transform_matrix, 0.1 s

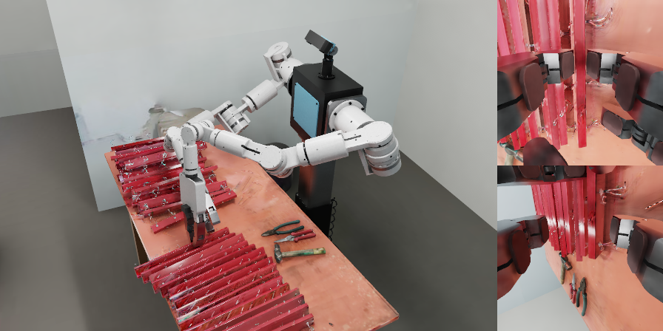R 545 155 75, -12 83 -55, 5 -54 -84, 101. L 627 187 38, 8 29 -95, 17 -95 -27, 24. Camera 871 1474 1298, -28 -78 -56, -94 34 0
right matrix: 0.991 0.048 -0.122 0.545 0.128 -0.544 0.829 0.155 -0.027 -0.838 -0.546 0.075; gripper: 0.101
left matrix: 0.982 0.173 0.081 0.627 0.143 -0.946 0.290 0.187 0.127 -0.273 -0.954 0.038; gripper: 0.024

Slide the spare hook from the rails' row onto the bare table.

right matrix: 0.990 0.057 -0.127 0.544 0.138 -0.543 0.828 0.157 -0.022 -0.838 -0.546 0.074
left matrix: 0.981 0.175 0.083 0.627 0.144 -0.946 0.290 0.187 0.129 -0.272 -0.954 0.038
